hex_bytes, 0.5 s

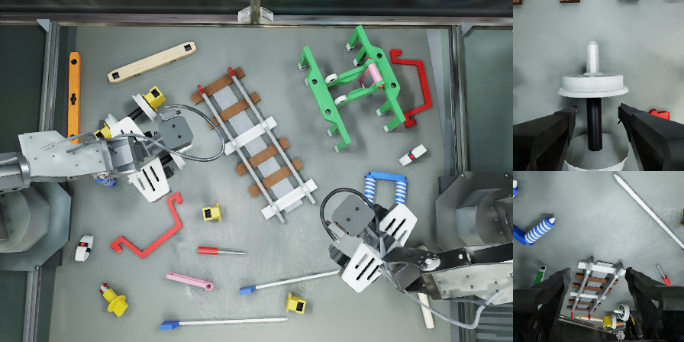R 169 737 -18, -32 91 26, -66 -2 -75, 67. L -179 798 118, 23 96 13, 50 0 -87, 36. Camera 845, 1 99 13, 100 -1 0

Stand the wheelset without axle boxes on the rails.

8008008008008008000007EE7F788780080080079C
